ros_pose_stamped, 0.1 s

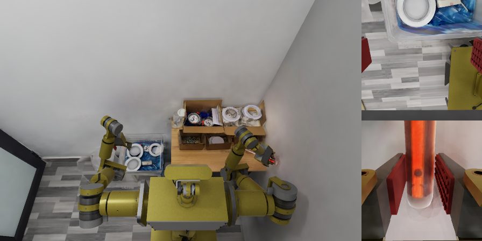R 277 -511 168, 9 -60 -80, 77 -46 43, 26. L 416 419 34, 1 -2 -100, -4 -100 2, 83. Camera -183 30 1258, 56 -1 -83, 0 -100 0
right_pose: {position: {x: 0.2771, y: -0.5111, z: 0.1675}, orientation: {x: 0.849, y: 0.421, z: -0.099, w: 0.304}}
right_gripper: {position: 0.0255}
left_pose: {position: {x: 0.4158, y: 0.4189, z: 0.0345}, orientation: {x: 1.000, y: -0.021, z: 0.005, w: 0.008}}
left_gripper: {position: 0.0830}

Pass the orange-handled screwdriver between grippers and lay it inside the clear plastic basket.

right_pose: {position: {x: 0.2745, y: -0.5046, z: 0.1974}, orientation: {x: 0.822, y: 0.426, z: -0.113, w: 0.361}}
right_gripper: {position: 0.0150}
left_pose: {position: {x: 0.4158, y: 0.4191, z: 0.0345}, orientation: {x: 1.000, y: -0.021, z: 0.005, w: 0.008}}
